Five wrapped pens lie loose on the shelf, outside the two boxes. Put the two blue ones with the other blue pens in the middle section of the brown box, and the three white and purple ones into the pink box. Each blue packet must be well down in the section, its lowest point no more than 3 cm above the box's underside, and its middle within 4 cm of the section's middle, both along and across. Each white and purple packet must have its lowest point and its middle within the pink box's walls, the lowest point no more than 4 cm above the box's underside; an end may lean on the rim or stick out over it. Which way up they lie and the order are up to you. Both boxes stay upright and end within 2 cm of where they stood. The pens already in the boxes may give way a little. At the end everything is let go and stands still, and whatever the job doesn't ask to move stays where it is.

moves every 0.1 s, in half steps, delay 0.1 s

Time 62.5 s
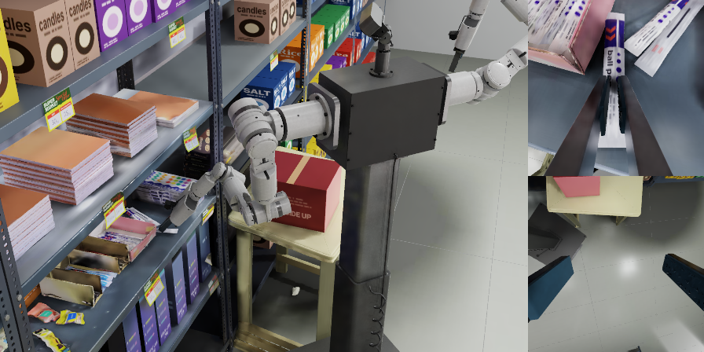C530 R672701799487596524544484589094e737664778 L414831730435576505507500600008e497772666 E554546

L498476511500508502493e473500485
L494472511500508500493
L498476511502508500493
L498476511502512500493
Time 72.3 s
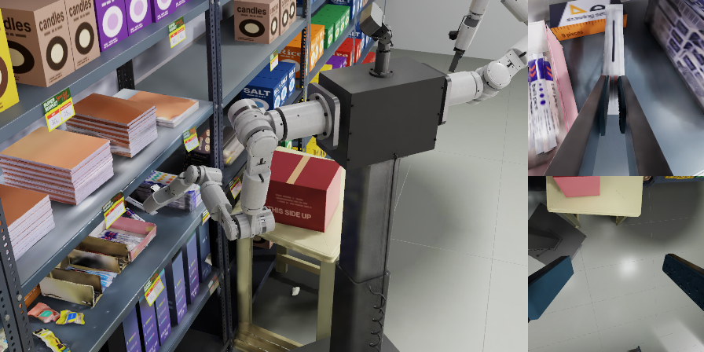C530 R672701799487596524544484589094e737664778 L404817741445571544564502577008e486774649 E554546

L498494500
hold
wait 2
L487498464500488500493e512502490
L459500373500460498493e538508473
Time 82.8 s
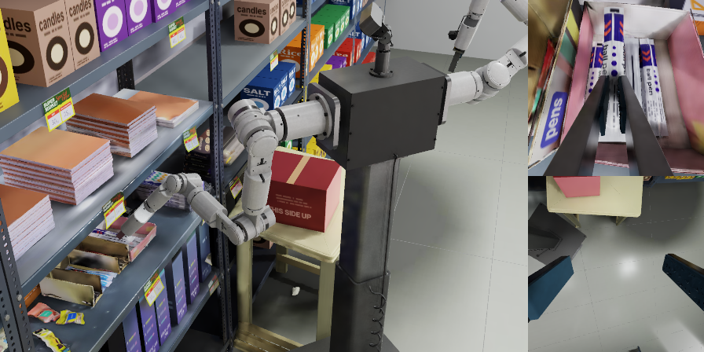C530 R672701799487596524543484589094e736664778 L385820702437575521531500595008e489775646 E554546

L496526503
L496526503502502500493
L496522503
L498518500
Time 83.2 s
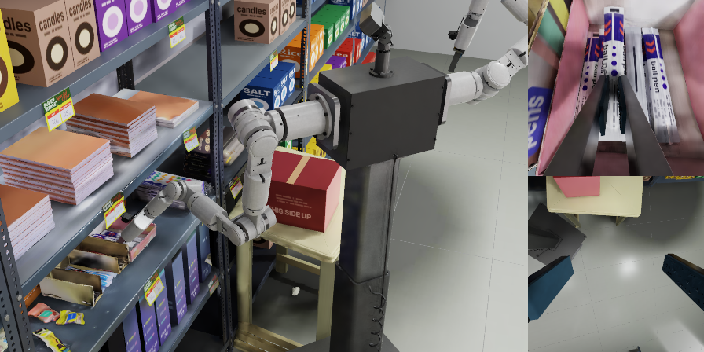C530 R672701799487596524543484589094e736664778 L384826703437575521532500595008e489775645 E554546

L498516500
L500508500500500500516
L500502500500500500516
L500500500500500500511
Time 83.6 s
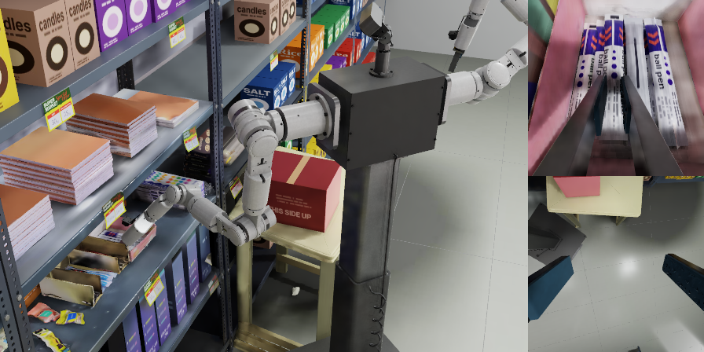C530 R672701799487596524543484589094e736664778 L384829703438575522532499595018e489775645 E554546

hold
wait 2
L502488502
L507476503
L509472503
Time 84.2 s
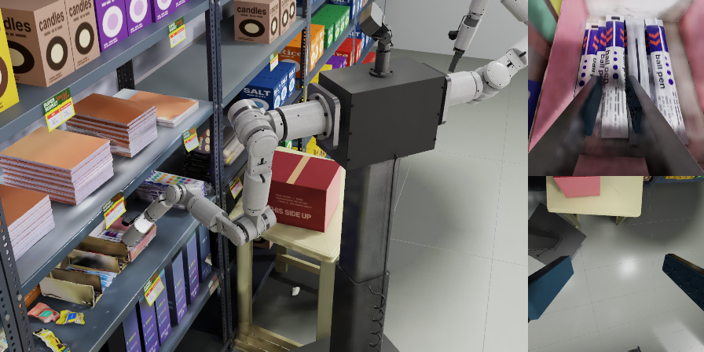C530 R672701799487596524543484589094e736664778 L384827703438575521532499595023e489775645 E554546

L509472503
L509476503
L509478503500500500517
L511476502500500500517
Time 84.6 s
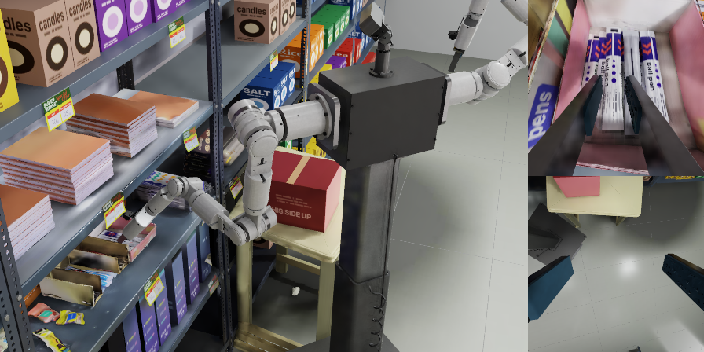C530 R672701799487596524543484589094e736664778 L386822703437575521531500595028e490775646 E554546

L511474502500502500508
L513474504
L513474502
L513474502
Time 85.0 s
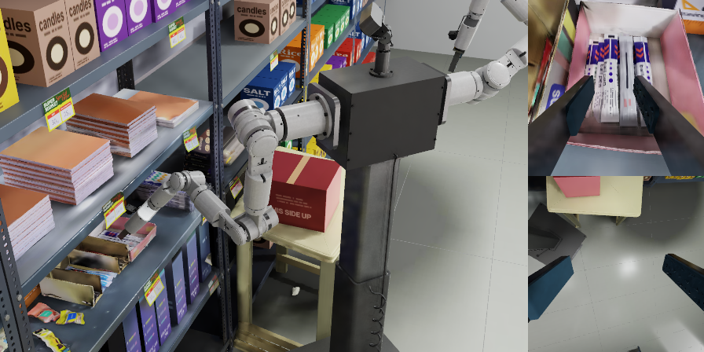C530 R672701799487596524543484589094e736664778 L388816703438575522532499595040e491775646 E554546

L511474502
L509478503
L511480502500500500519
L514478500500500500519
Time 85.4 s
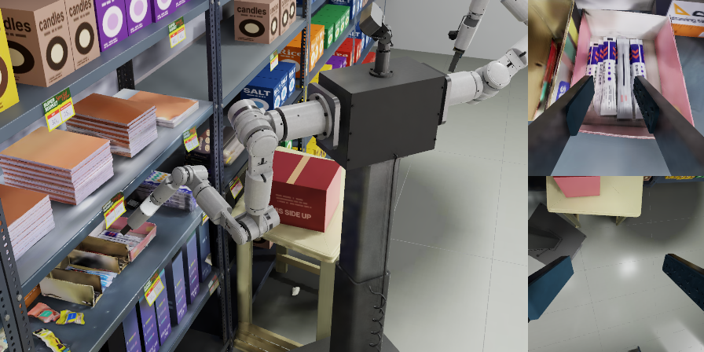C530 R672701799487596524543484589094e736664778 L391812703438575522532500595045e491775647 E554546

L516476499500500500510
L516476501
L514480501
L506490501
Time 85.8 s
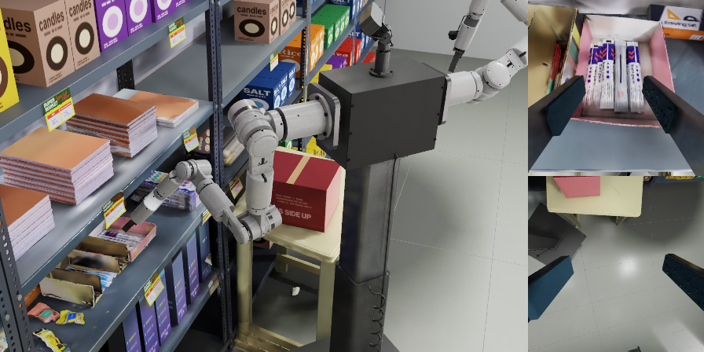C530 R672701799487596524543484589094e736664778 L394807703438575521532499595059e492775647 E554546

hold
hold
hold
hold
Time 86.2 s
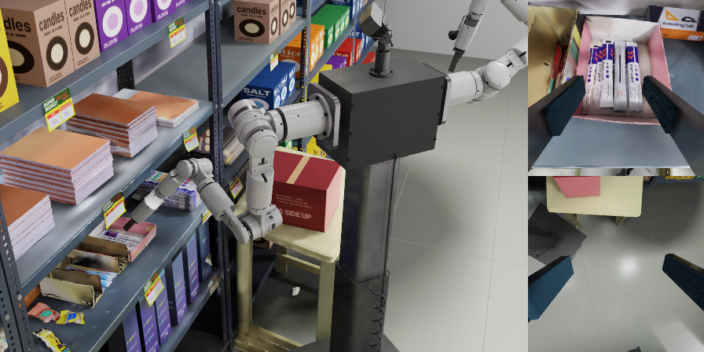C530 R672701799487596524543484589094e736664778 L394807703438575522532499595059e493775648 E554546

hold
hold
hold
hold
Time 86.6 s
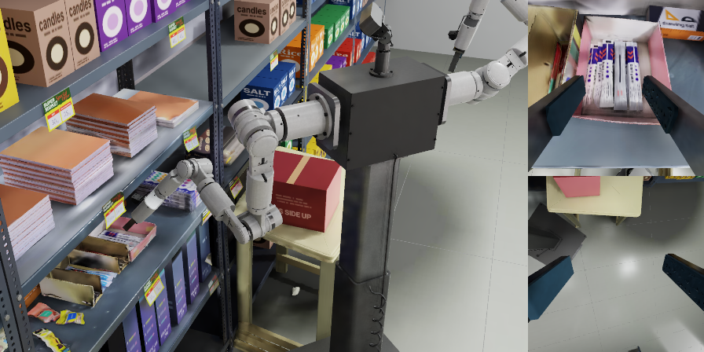C530 R672701799487596524543484589094e736664778 L394807703438575522532499595059e493775648 E554546

hold
hold
hold
hold
